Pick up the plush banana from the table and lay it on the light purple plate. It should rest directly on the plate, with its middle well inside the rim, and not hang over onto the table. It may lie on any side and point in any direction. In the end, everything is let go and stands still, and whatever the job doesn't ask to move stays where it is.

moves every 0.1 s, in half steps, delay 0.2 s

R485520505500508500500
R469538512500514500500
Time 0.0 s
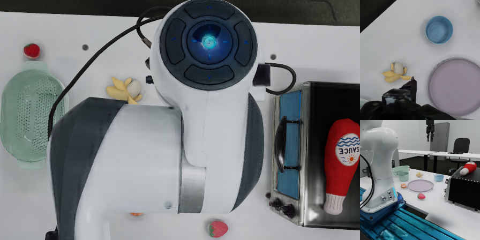C588 R504658267502600502573500432084e500575144

R448564520500522500500
R441574523500528500500
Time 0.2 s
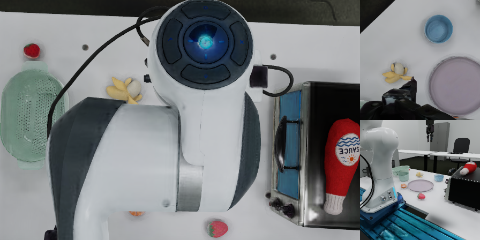C588 R503660267502600502570500429084e500575145

R435586526500532500500
R431594528502536501500
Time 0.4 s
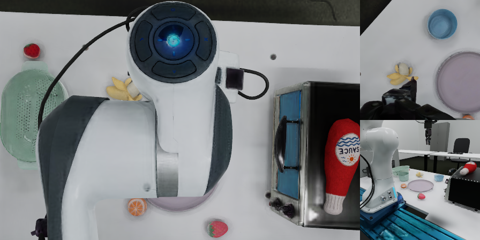C588 R496667269502600501563500423084e499576147

R430600530502536501500
R431600528500536500500
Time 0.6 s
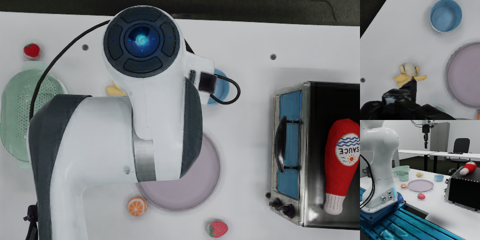C588 R489677272501600500553500415084e498577151

R435602526500536500500
R437602527500536500500
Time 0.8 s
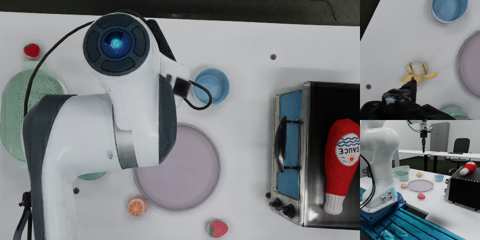C588 R481688274501600500541500409084e496580156

R448600524502534501500
R453596523500532500500
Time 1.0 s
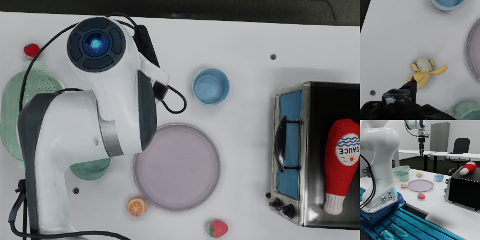C588 R474699276501600500527500404084e494583162

R465584518500530500500
R471576517500526500500
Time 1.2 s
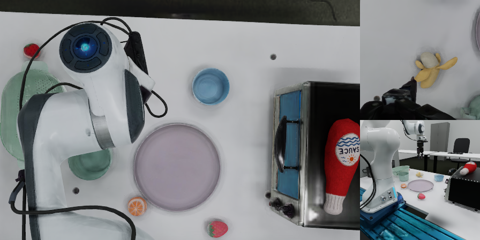C588 R468710278500600500515500401084e492587168

R480564513502516501500
R482556510502508501500
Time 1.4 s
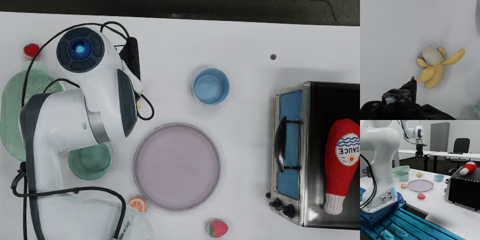C588 R465720280500600499504499400084e490591173

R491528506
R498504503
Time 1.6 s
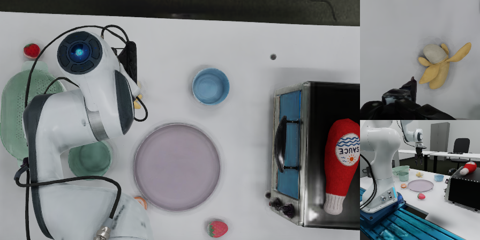C588 R462728281499600500499500400084e488594176

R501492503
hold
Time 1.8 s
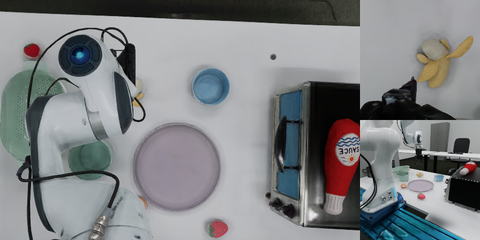C588 R462729281499600500499500400084e488595177

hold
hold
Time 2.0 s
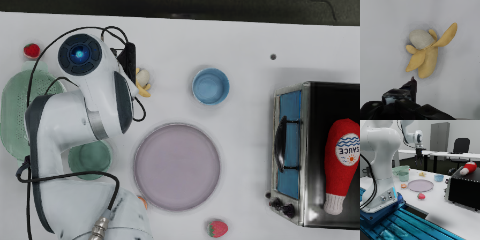C588 R462729281500600500499500400084e488595177

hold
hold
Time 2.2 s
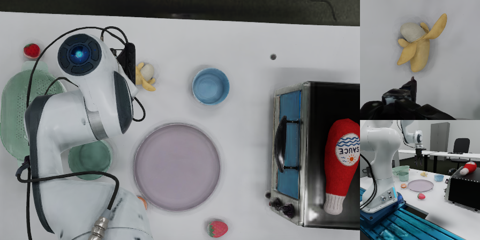C588 R462729281500600500498500400084e488595177

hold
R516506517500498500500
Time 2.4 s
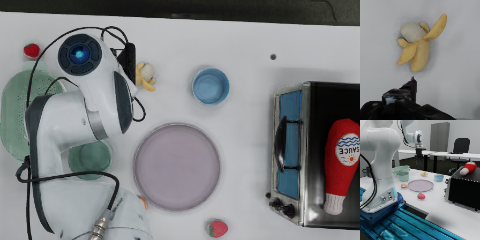C588 R462729281499600500498500400084e488595177

R528514534500496500500
R542526550498494499500
R545532553498494499500
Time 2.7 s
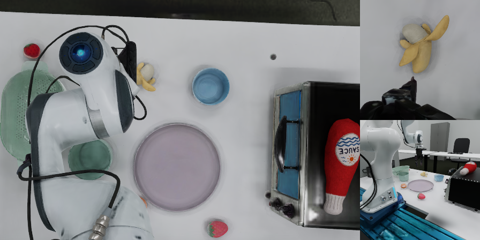C588 R465730285500600500500500400084e488597179

R533550542500494500500
R521566527
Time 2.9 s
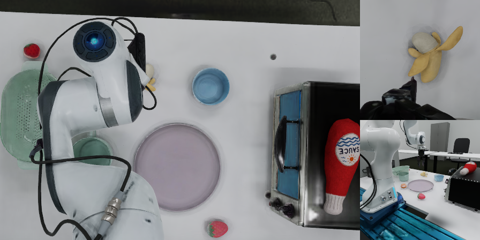C588 R468733289500600500501500400084e489600182

R505576510
R499572506
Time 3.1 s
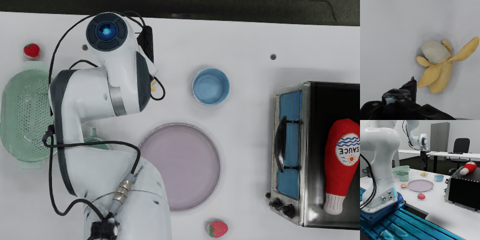C588 R472738292500600499503499400084e490605186

R499558502
R501550503
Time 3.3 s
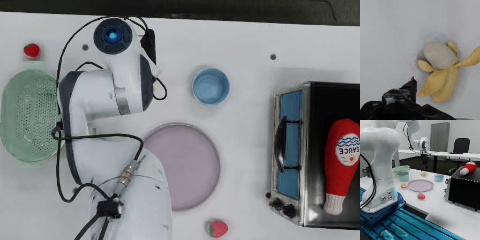C588 R472747293500600500503500400084e490609190

R500536504
R500530504
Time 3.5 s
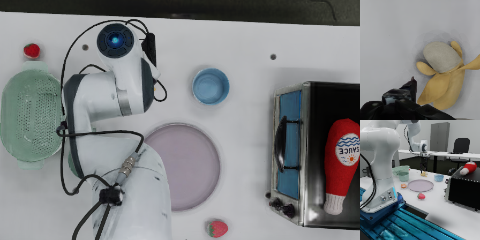C588 R472753293500600500503500400084e489612192

R501514503
hold
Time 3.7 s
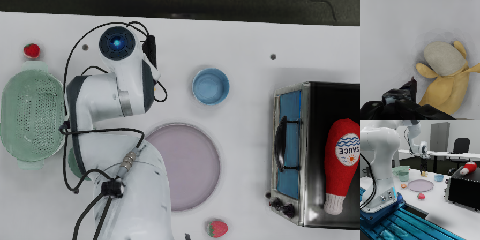C588 R472757293500600500503500400084e489615193

R500496500
hold
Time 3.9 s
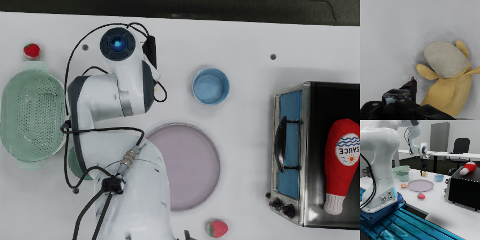C588 R472758293500600500503500400084e489616193

hold
hold
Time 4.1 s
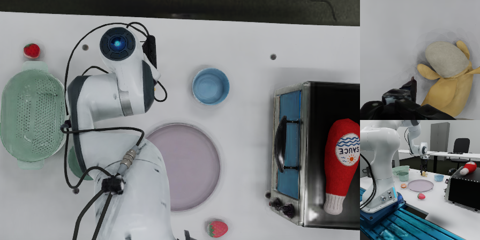C588 R472758293500600500503500400084e489616193

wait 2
R500500500500500500460
R502500501500500500460
R502500501500500500460
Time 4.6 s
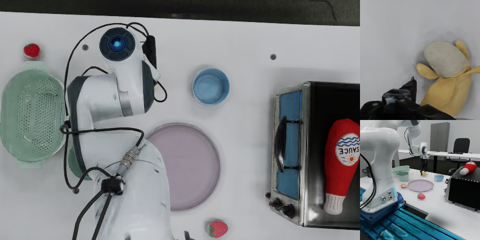C588 R472758293500600500503500400082e489615193

R500500500500500500460
R499500502500500500460
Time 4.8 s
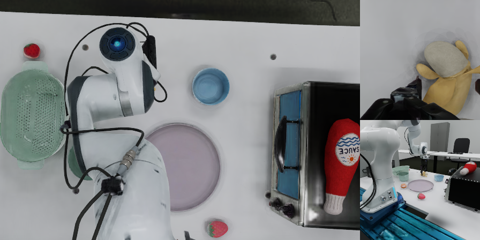C588 R472758293500600500503500400067e489615193

R499500502500500500460
R500500500500500500460
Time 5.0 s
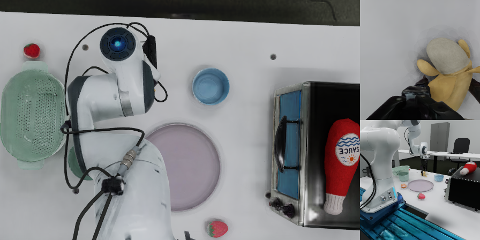C588 R472758293500600500503500400048e489615193

R500500500500500500464
R500500500500500500464
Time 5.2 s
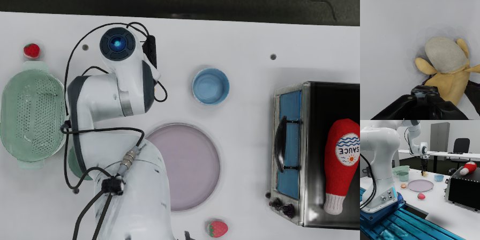C588 R472758293500600500503500400036e489615193

R500474500500500500464
R500446500
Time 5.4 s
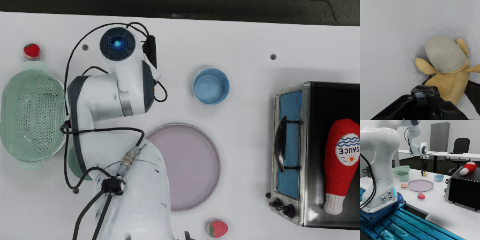C588 R472758293500600500503500400036e489615193

R505410480
R512400462
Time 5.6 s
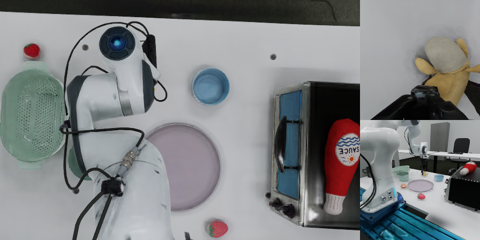C588 R472755294500600500503500400036e489613192

R527424423
R538452397
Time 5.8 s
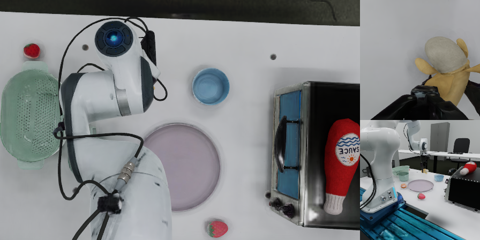C588 R473745292500600500504500400036e490607188

R544486376
R543496381
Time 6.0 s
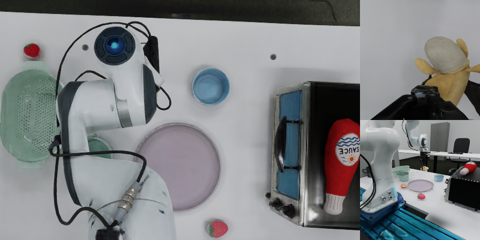C588 R476737283500600499503499400036e491598181

R541502380
R542500383
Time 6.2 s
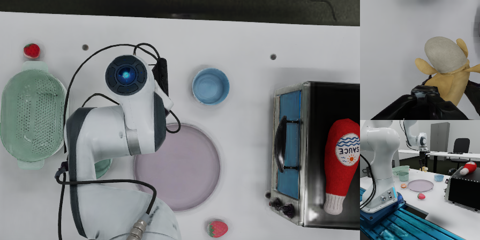C588 R481736270500600499503499400036e493590173

R543496381
R543496381
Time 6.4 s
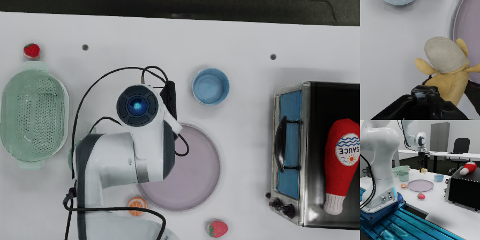C588 R485736258500600499503499400036e495585165

R541502389
R536506396
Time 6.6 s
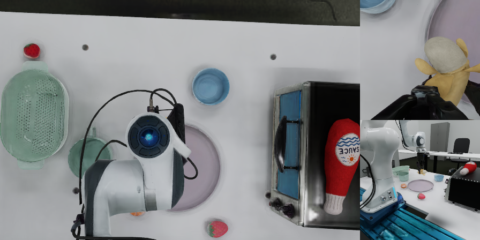C588 R491736242500600499503499400036e497579155

R530522417
R525534433
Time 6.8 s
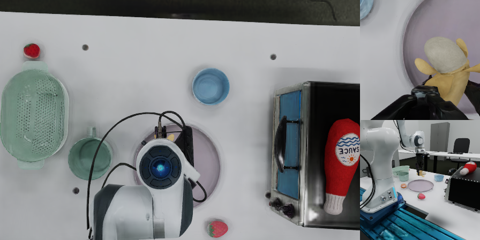C588 R494736233500600499504499400036e498577149

R513548468
R505552489
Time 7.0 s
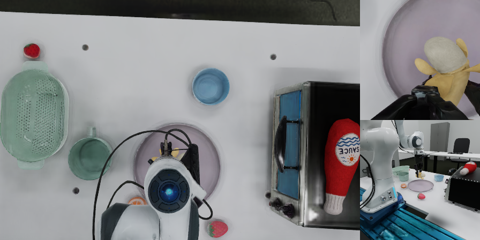C588 R497739225500600499504499400036e498575146

R500532504
R500508504
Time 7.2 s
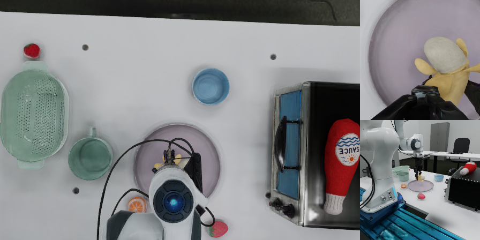C588 R498745221500600500504500400036e498577149

R500492504
R500496500
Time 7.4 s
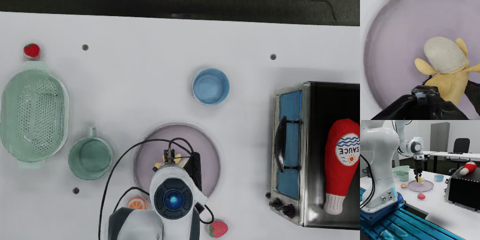C588 R498747222500600500504500400035e498578152

hold
hold
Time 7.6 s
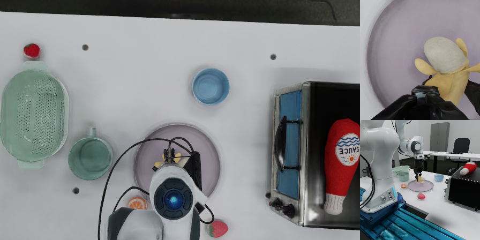C588 R498746222500600500504500400035e498577151

R500518500
R500536500
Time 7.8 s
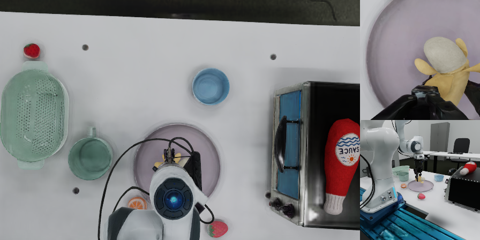C588 R498746222500600500504500400035e498577151

R499544502
R498538503
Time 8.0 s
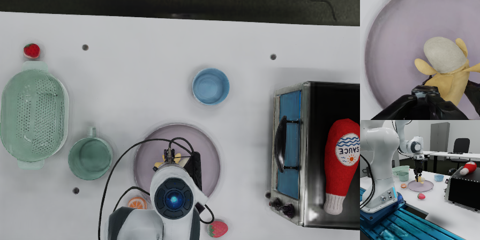C588 R498748221500600500503500400035e498578153

R498524503
R501520503
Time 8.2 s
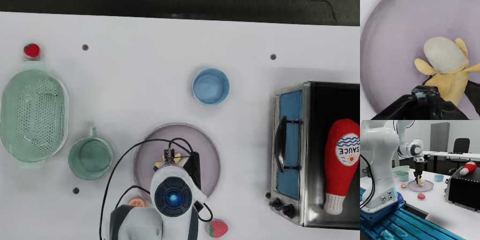C588 R498753221500600500503500400035e498580158

R501510503
R501504503
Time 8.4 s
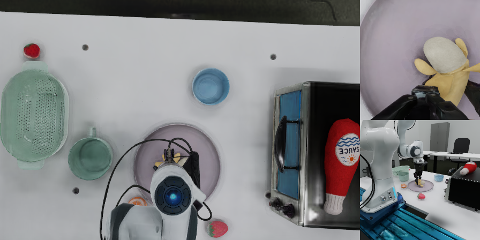C588 R498756221500600500503500400035e498582161

hold
hold
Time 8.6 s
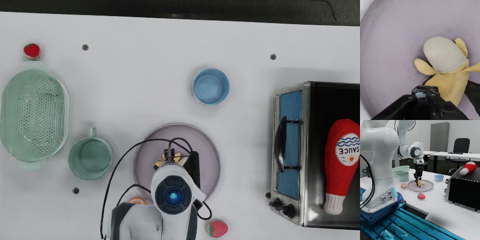C588 R498757221500600500503500400035e498583162

R499498502500500500540
R499498502500500500540
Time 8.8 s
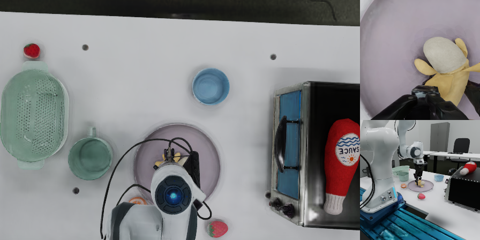C588 R498757221500600500504500400035e498583162

R499498502500500500540
R498498499500500500540
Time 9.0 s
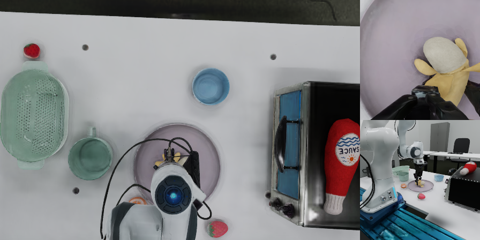C588 R498757222500600500504500400039e498583162

R500488500500500500532
R500480500500500500523
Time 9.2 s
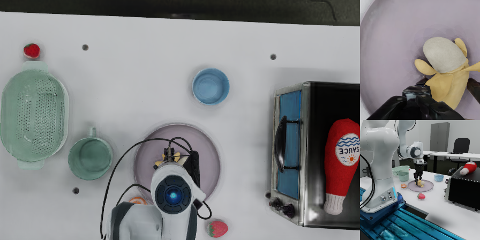C588 R498756222500600500504500400056e498582162

R501454498500500500514
R500436496500500500506
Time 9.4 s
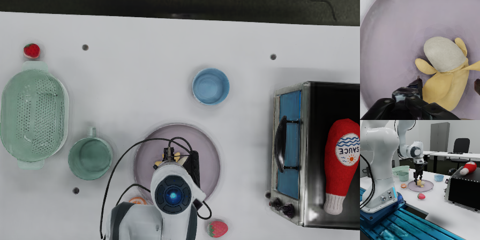C588 R498755222500600500504500400074e498582161

R500414496
R500406496
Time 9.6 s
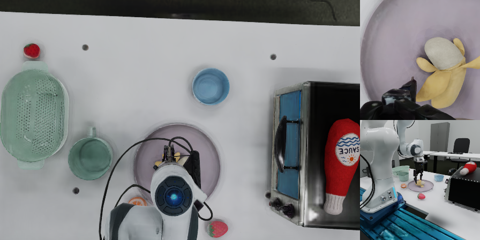C588 R498750222500600500504500400084e498579155

R502414497
R500426496
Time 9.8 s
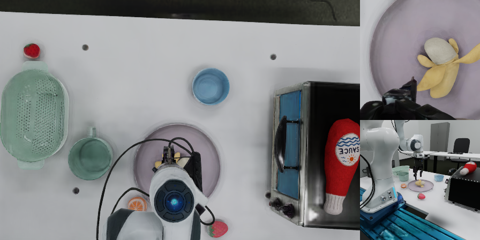C588 R498741222499600500504500400083e499575145

R501456498
R503474499
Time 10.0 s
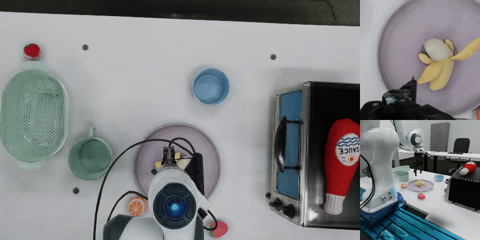C588 R498731222499600500504500400083e499573136

R503492499
hold
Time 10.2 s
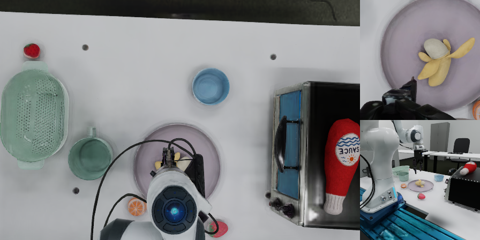C588 R498727222499600500504500400083e499572131

hold
hold
